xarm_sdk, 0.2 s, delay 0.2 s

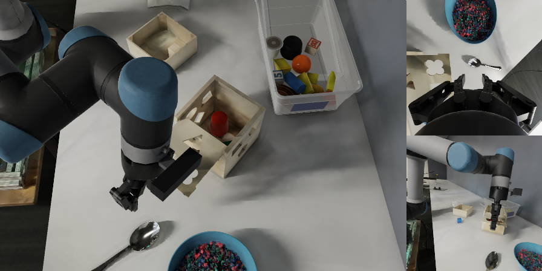R 438 -376 159, -17 -19 -97, -65 -72 26, 45. Camera 542 -604 841, 2 45 -89, 100 -6 -1
arm.set_servo_cartesian([438.2, -376.1, 159.1, 165.1, 0.2, -42.1])
arm.set_gripper_position(449)

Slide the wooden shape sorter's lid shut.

arm.set_servo_cartesian([454.6, -357.2, 142.3, 165.0, 0.1, -42.0])
